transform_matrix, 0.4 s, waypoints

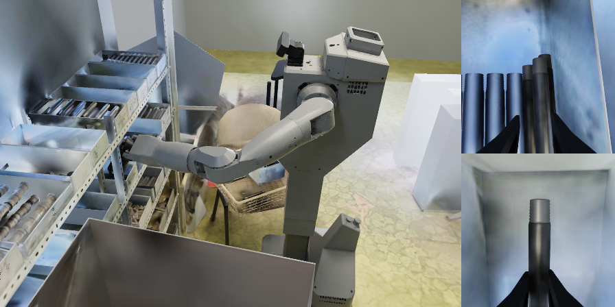R 190 -484 39, 22 15 -96, 58 -81 0, 17. L 828 269 533, 57 -21 -80, -4 -97 23, 29. Camera 140 1575 1577, 11 -82 -56, -99 -14 0
right matrix: 0.781 0.585 0.219 0.190 0.564 -0.811 0.154 -0.484 0.267 0.003 -0.964 0.039; gripper: 0.017
left matrix: 0.823 -0.039 0.566 0.828 0.102 -0.971 -0.214 0.269 0.558 0.234 -0.796 0.533; gripper: 0.029

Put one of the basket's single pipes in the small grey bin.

right matrix: 0.775 0.590 0.225 0.191 0.567 -0.807 0.162 -0.482 0.277 0.001 -0.961 0.036; gripper: 0.011
left matrix: 0.824 -0.044 0.564 0.828 0.097 -0.971 -0.217 0.269 0.558 0.233 -0.796 0.533
